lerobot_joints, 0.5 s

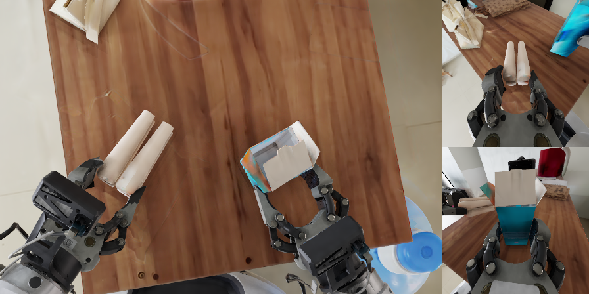R joints -128 -72 86 -131 -81 -15 -4, 320 -121 71, 86 50 -5, 50 -86 -5, 62. L joints 118 -74 -75 -140 85 -12 -34, 319 82 66, 76 -50 -42, -56 -83 -1, 50. Camera 293 -11 813, 9 -5 -99, -2 -100 5
{"right_j1.pos": -127.7, "right_j2.pos": -71.9, "right_j3.pos": 85.6, "right_j4.pos": -130.7, "right_j5.pos": -80.7, "right_j6.pos": -15.2, "right_j7.pos": -3.8, "right_grip.pos": 52, "left_j1.pos": 117.9, "left_j2.pos": -74.4, "left_j3.pos": -75.0, "left_j4.pos": -139.9, "left_j5.pos": 84.9, "left_j6.pos": -12.4, "left_j7.pos": -34.3, "left_grip.pos": 42}

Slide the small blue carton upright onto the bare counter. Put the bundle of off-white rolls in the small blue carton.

{"right_j1.pos": -122.4, "right_j2.pos": -65.4, "right_j3.pos": 88.3, "right_j4.pos": -128.4, "right_j5.pos": -73.5, "right_j6.pos": -24.8, "right_j7.pos": -1.3, "right_grip.pos": 42, "left_j1.pos": 85.9, "left_j2.pos": -76.1, "left_j3.pos": -79.5, "left_j4.pos": -136.8, "left_j5.pos": 61.2, "left_j6.pos": -15.5, "left_j7.pos": -72.8, "left_grip.pos": 8}
